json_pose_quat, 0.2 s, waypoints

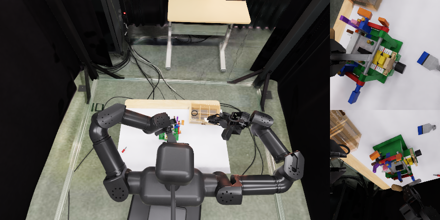R 403 -241 277, 31 71 -64, 34 55 77, 13. L 381 32 206, 30 -5 -95, -34 93 -16, 10. Camera -88 36 1337, 46 1 -89, 3 -100 1
{"right": {"position": [0.403, -0.241, 0.277], "rotation": [0.067, 0.224, 0.877, 0.421], "gripper": 0.013}, "left": {"position": [0.381, 0.032, 0.206], "rotation": [0.142, -0.184, 0.971, -0.053], "gripper": 0.010}}

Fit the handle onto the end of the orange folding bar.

{"left": {"position": [0.409, -0.027, 0.205], "rotation": [0.161, -0.103, 0.978, -0.081], "gripper": 0.000}}
